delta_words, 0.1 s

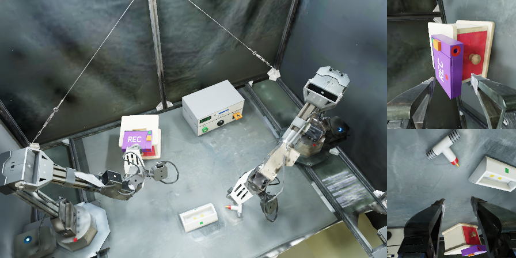R 138 973 465, -33 93 13, -67 -13 -73, 36. L -203 933 599, 0 44 90, 3 90 -44, 50. Camera 1075, 0 80 61, 100 0 0

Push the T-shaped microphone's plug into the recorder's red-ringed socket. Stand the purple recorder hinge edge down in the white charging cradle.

R right 3 near 11 ccw 11 tipright 3 open 1 L left 2 away 1 tipaway 0 open 1
